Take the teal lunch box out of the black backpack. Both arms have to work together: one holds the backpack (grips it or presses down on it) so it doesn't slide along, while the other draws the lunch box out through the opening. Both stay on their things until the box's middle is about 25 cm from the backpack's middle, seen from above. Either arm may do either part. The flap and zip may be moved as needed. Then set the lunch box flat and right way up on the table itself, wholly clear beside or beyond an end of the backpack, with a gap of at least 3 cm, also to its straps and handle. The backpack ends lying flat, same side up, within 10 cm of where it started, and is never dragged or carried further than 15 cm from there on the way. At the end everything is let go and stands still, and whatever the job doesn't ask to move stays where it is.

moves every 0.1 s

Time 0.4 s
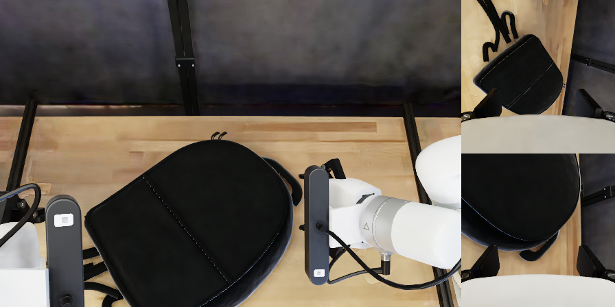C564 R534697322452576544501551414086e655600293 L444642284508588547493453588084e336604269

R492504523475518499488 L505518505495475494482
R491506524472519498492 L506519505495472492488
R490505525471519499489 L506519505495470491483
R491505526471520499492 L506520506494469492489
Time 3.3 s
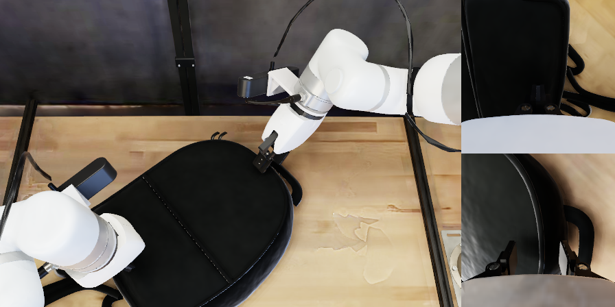C564 R520712346462586468434450445051e606600300 L456697292509599508423512437000e352609251

R490505492
R491501492
R492500493
R493499493500499501500
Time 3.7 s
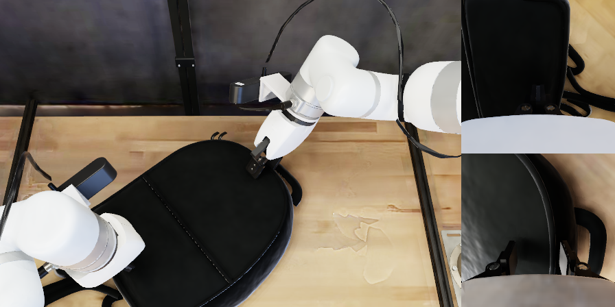C564 R517713344462587468434450444051e604601299 L456697292509599508423512437000e352609251

R493498494499499502500
R494497493497500503500
R494495494497500503500
R496492496496500505500
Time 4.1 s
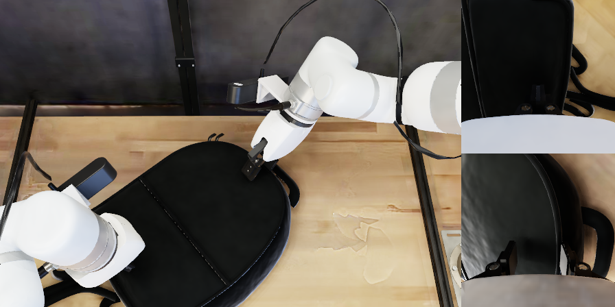C564 R514711342458584465436445446051e604601299 L456697292509599507423512437000e352609251

R496489496494499507500
R497484497493500508500
R498481498493501508500
R497474496493500508500
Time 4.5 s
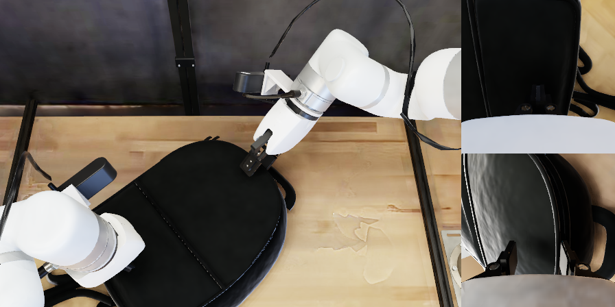C564 R513704340449574457443433452051e608600302 L456697292509599507423512437000e352609251

R496470496493500507500
R492464493495500505500
R489460491498500504500
R484455487499499503500
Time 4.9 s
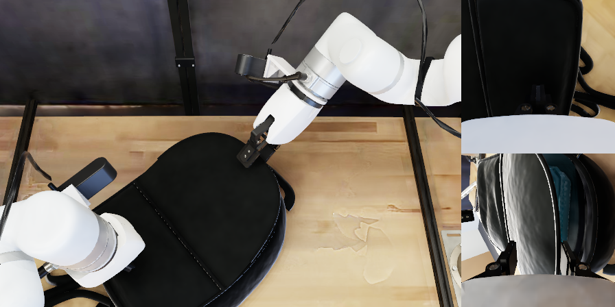C564 R510690338445569453447428456051e617597304 L456697292509599507423512437000e352609251

R481454483
R476454479502499500500
R473455476503499499500
R468457471504498498500
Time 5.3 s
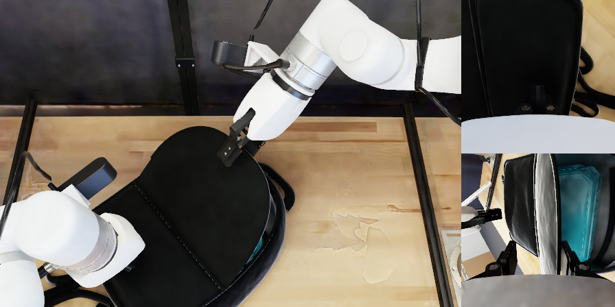C564 R501673330447572455444430455051e622597305 L456697292509599507423512437000e352609251

R466461470505499497500
R463466468506499496506
R462471467505498496506
R463478469505498496500
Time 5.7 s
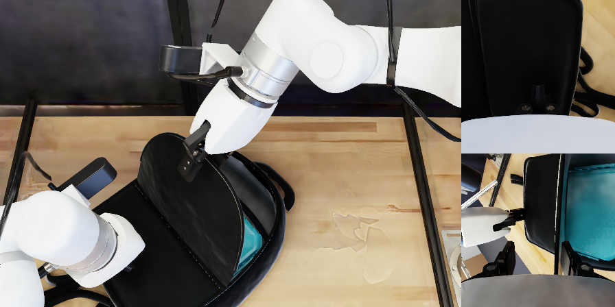C564 R486661318453578459440437451055e614598301 L456697292509599507423512437000e352609251

R465484471506499496500
R471489476505499497500
R476493480504499497500
R487497490503500498500
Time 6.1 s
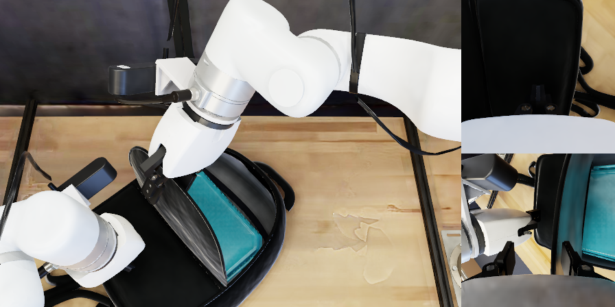C564 R476657309458583463437444447055e604601296 L456697292509599507423512437000e352609251

R495498498
hold
hold
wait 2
R505500504 L500505500500499500500
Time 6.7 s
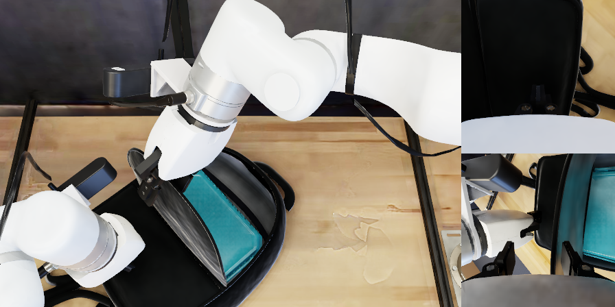C564 R475657309458583464437444446055e604601296 L456697292509599507423512437000e352609251

R511500509 L501510500
R524499521 L500513499500499501500
R534500530 L499513499
R540506535500500499500 L499508499
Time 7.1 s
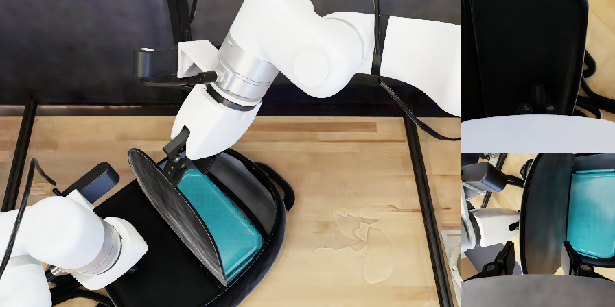C564 R486657318458584465437445445055e611598299 L457701292509599508424512436000e353609251

R540513534 L499503500
R530531523500500498500
R521545515501500497500
R514562503502500495505
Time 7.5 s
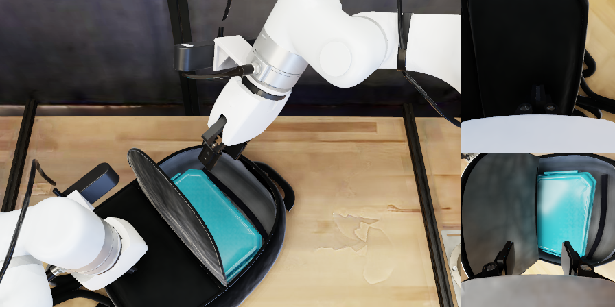C564 R496670328459585467436447444056e617597302 L456702292509599508424511436000e354608251

R507569498502500496505
R507574495502499495506
R507574497502500494500
R506566498502500495500
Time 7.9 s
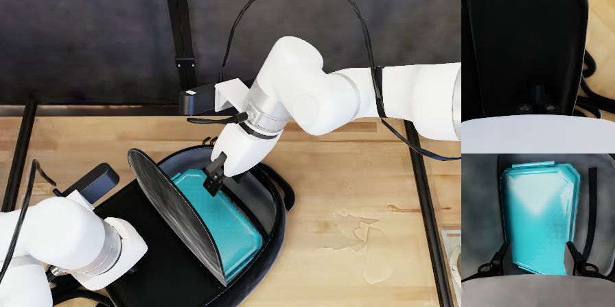C564 R498697327463588469434452442061e607600299 L456702292509599508424511436000e354608251

R506558498502500496500
R504540498501500497500
R504526498
R501511499
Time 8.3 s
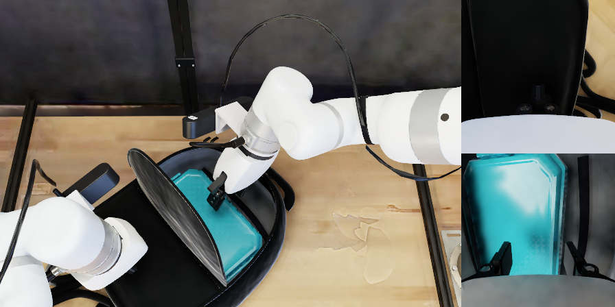C564 R499711327466589470433455441062e600603297 L457702292509599508424511436000e354608251

R501504500
hold
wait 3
R500506499 L500502500
R500512499 L500504500
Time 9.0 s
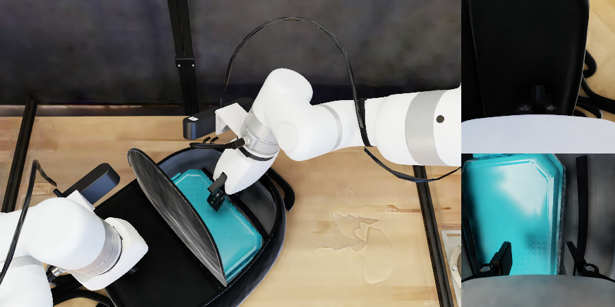C564 R499713327466589470433455441062e598603297 L457702292509599508424512436000e354608252

R500520498 L500506500
R500525498499500501500 L499507500
R497517495494500506495 L499507500
R494508493490500511495 L499506500
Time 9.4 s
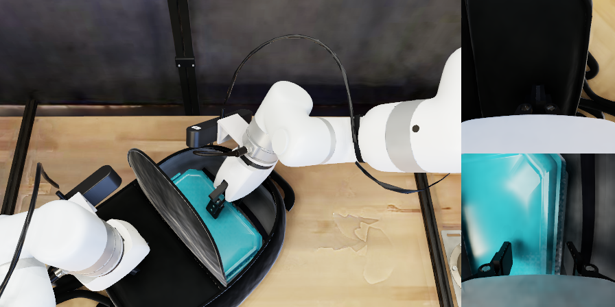C564 R497720325459584465437446444060e594606298 L457704292509599508424512436000e355608252

R492502493486500515495 L498505500
R493502492484500517500 L498503500
R497503495488501512500 L498502500
R500504497492501506500 L498502500
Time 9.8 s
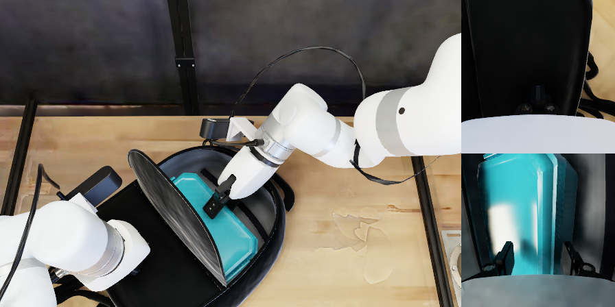C564 R494720323443566451450425456057e592607303 L457704292509599508424512436000e355608252

R500502498496500503460 L498502500
R500502500499500501460 L498502500
R500500499500500500460 L498501500
R500500499500500500466 L498501500
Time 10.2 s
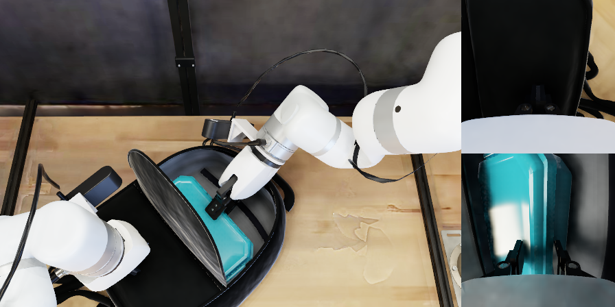C564 R494721323442564450452423458035e591608304 L457705292509599508424512436000e355608252

R500499500500500500466 L499502500
R500500500500500500466 L499502500
R501497501501499499490 L498501499
R502493502 L498501499
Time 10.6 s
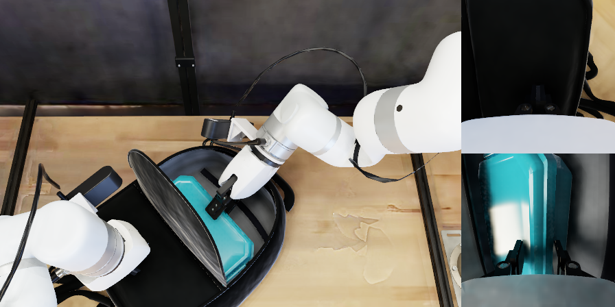C564 R494720323443565450451424457035e592607304 L457705292509599508424512436000e355608252

R504485504502500498490 L498501500
R506479507503501497490 L499502500
R508475510505501496490 L499502500
R510475512506500495468 L498501500
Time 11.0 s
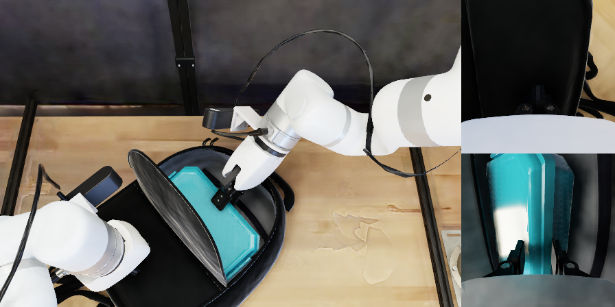C564 R498713326448572454446430453031e599603303 L457705292509599508424512436000e355608252

R511476513506500494469 L498501500
R513478515506500494470 L498501500
R515480516507500494470 L498501500
R516482518508500493471 L498501500
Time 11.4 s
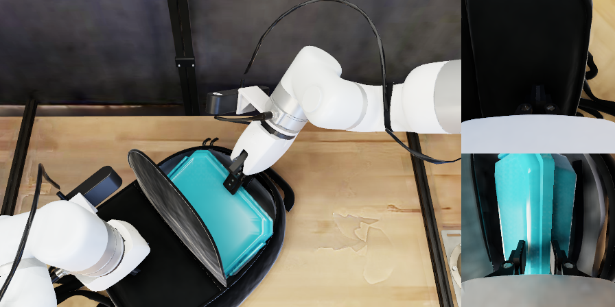C564 R505705332457582462439442446029e607600303 L457705292509599508424512436000e355608252

R514484516507500493490 L499502500
R513486515506501494490 L499502500
R509491510504500496490 L499501500
R505494506502500498490 L498501500
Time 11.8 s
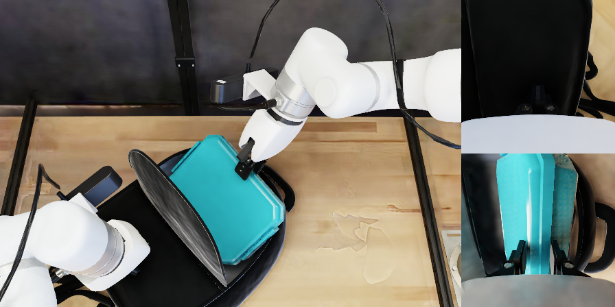C564 R510701337464588468434452443028e612598303 L457705292509599508424512436000e355608252

R502497502 L498501499
R501498500 L499501500
R500499500500500500540
R500499500500500500540 L499501500
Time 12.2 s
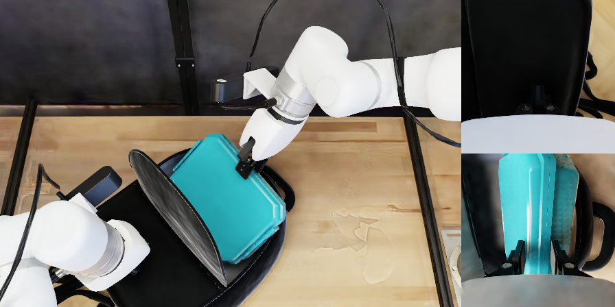C564 R510701338464588469433452443040e613598304 L457705292509599508424512436000e355608252

R501499501498500503540 L499501500
R502500502495500506538 L499501499
R507503506489500512524 L499501499
R509504508485500517514
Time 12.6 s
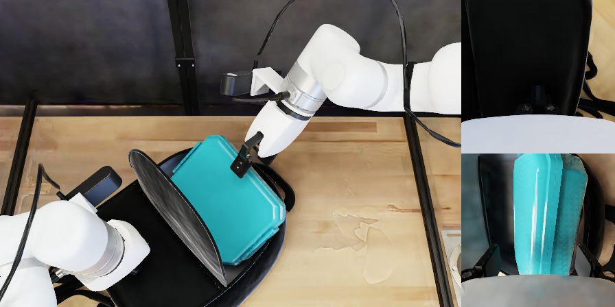C564 R511700338452577458443436448086e612599305 L457705292509599508424512436000e355608252

R509510509484502516500
R505513505484502515500
R499516498490501508500
R495517495496501502500
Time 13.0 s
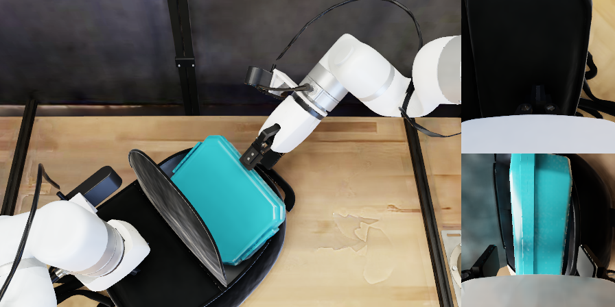C564 R511705339438559448456419462088e605601308 L457705292509599508424512436000e355608252

R489514488
R488515488
R489512489
R491510490
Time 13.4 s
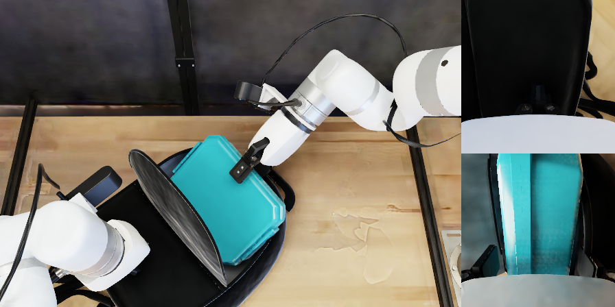C564 R507710335438558447456418462088e601603308 L457705292509599508424512436000e355608252

R495505495501499500460
R498501498501499500460
R499499499500500500460
R500500500500500500460
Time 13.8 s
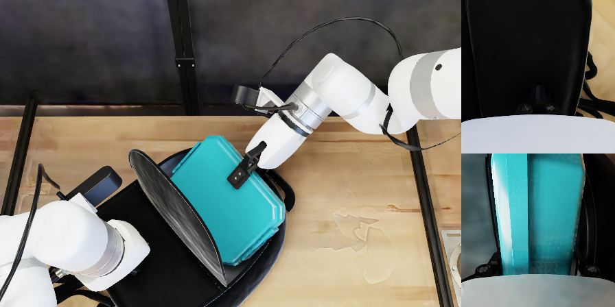C564 R506711334438558447456419462064e600603308 L457705292509599508424512436000e355608252

R500500500500500500460
R500500500500500500460
R501495501 L499502500
R503490502 L499503500
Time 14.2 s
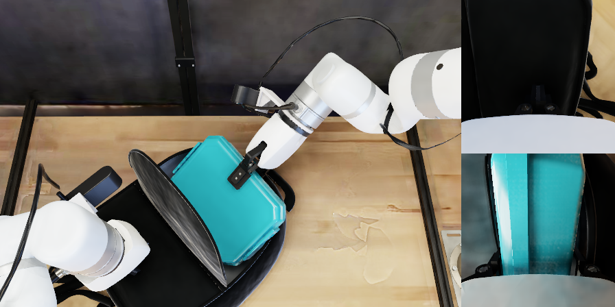C564 R506710334439559447456419461064e601603308 L457705292509599508424512436000e355608252

R505477505499500502490 L499502500
R508466509498500503490 L498502500
R511457511497501504490 L498502500
R514453510496500506490 L499502500
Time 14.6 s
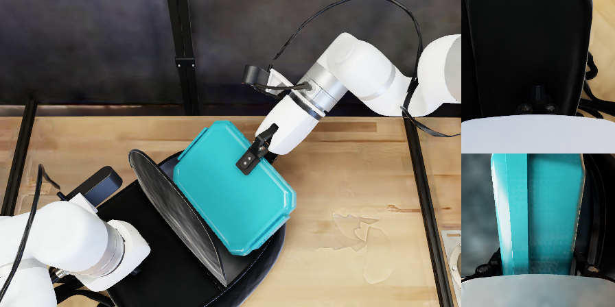C564 R511697337437554444459416464064e610600308 L457705292509599508424512436000e355608252

R518456504495499508490 L499502500
R521461501494499508490 L498502500
R526475488495497505490 L498502500
R529486478497495503490 L498502500
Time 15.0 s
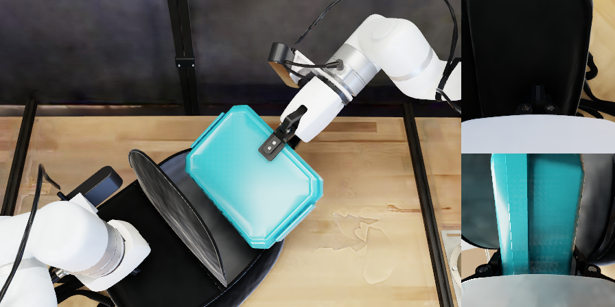C564 R520684334435545439468411468064e623597307 L457705292509599508424512436000e355608252

R536494464497493502490 L498502500
R541498456498492502490 L498502500
R545500451498491502490 L498502500
R546500448498490502490 L498502500
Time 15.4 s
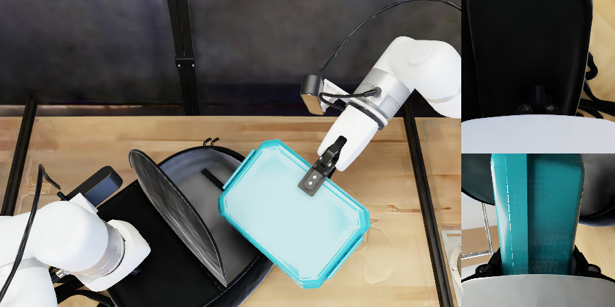C564 R537684316443543430473410466064e641597303 L457705292509599508424512436000e355608252

R543500446498488501490 L498502500
R539500445498486501490 L498502500
R532501444498481501490 L498502500
R528502443498478501490 L498502500
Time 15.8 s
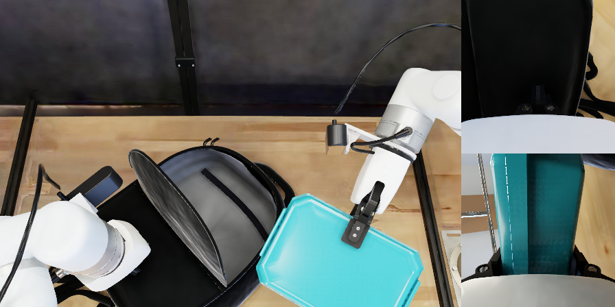C564 R552684294461540417483408464064e653599301 L457705292509599508424512436000e355608252

R523504444499476500490 L498502500
R520504445499475500490 L498502500
R515515455500478500490 L498502500
R512525464500482500490 L498502500
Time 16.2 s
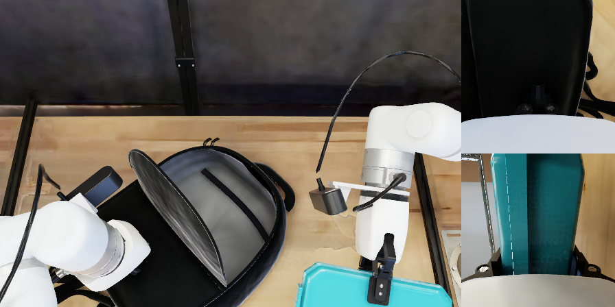C564 R559689273489539409497408461064e644597303 L457705292509599508424512436000e355608252

R509539475499488499490 L498502500
R507549482499492499490 L498502500
R506548490499495498490 L498494499
R505541493500496497490 L497486498
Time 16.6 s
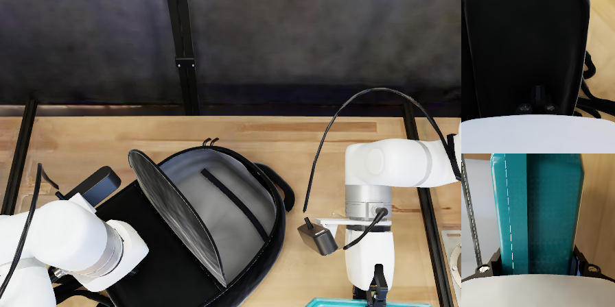C564 R561706266499538407502407462064e622597303 L456704291508599507424511436000e354608252

R502530497 L498469498
R501522498 L499456498
R500516499 L502461499
R501514499 L503472499
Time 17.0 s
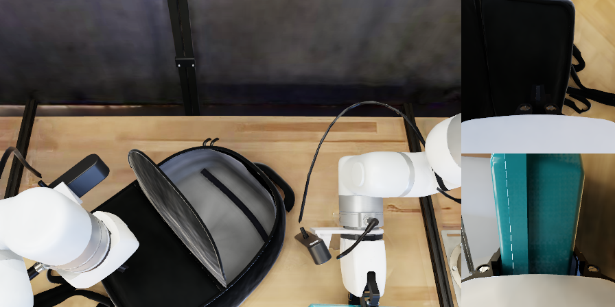C564 R561715266501538407501407462064e611599302 L455691290508599507424511436000e349610250

R500507500 L502486499
R500502500 L503494500
hold
hold
hold
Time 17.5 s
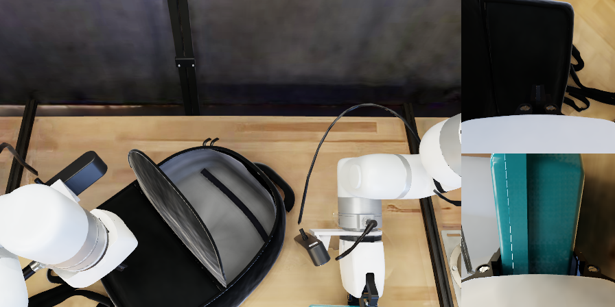C564 R561717265501538408501408462064e609599302 L455688290508599507424511436000e349611249

R500501498502499501514
R500502495505500501510
R500506493507500500522
R502511493508499500516
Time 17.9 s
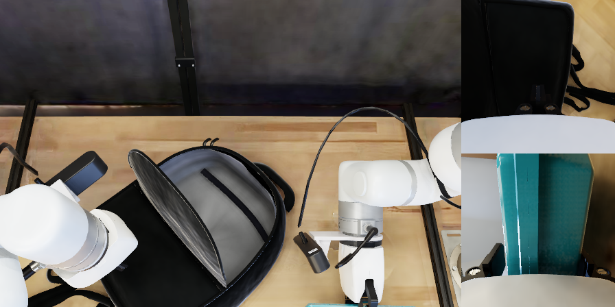C564 R561719264500546411501411454080e612598301 L455688290508599507424511436000e349611249

R502514496508499500512
R502514499507499500500
R501511503505500500500
R501508506503500500500
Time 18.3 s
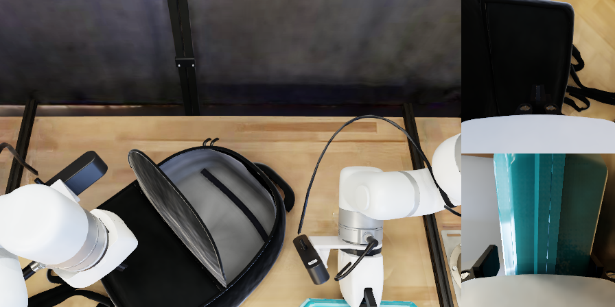C564 R561724265501554416501416446088e613598300 L455688290508599507424511436000e349611249

R501505510
R500502513
R498500515
R498500515
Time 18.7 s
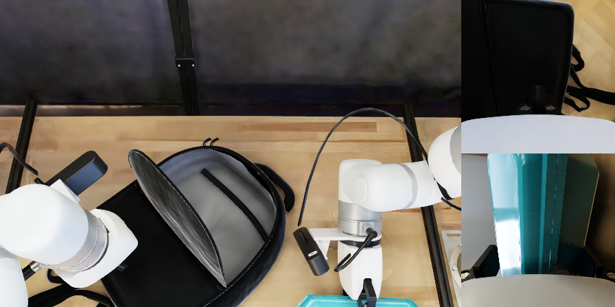C564 R562725269502554416501416446088e612598301 L455688290508599507424511436000e349611249

R498498521502501500500
R498496526
R496483523504501501500
R497474519507500501500
